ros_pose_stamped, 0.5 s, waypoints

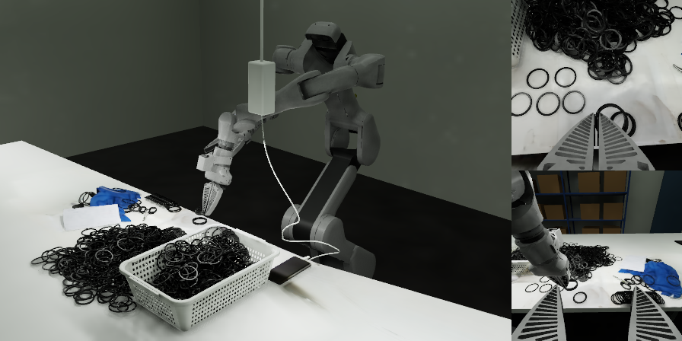R 335 -260 217, 92 0 -38, -1 -100 -2, 119. L 520 -132 65, 36 -4 -93, -7 -100 2, 5. Camera 1743 1194 879, -70 -62 -34, -66 75 0
right_pose: {position: {x: 0.3353, y: -0.2600, z: 0.2165}, orientation: {x: -0.831, y: 0.009, z: -0.555, w: 0.004}}
right_gripper: {position: 0.1189}
left_pose: {position: {x: 0.5202, y: -0.1318, z: 0.0654}, orientation: {x: 0.982, y: -0.030, z: 0.184, w: 0.016}}
left_gripper: {position: 0.0045}

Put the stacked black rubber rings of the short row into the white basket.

left_pose: {position: {x: 0.5743, y: -0.0330, z: 0.1395}, orientation: {x: 0.973, y: 0.026, z: 0.231, w: -0.005}}
left_gripper: {position: 0.0000}
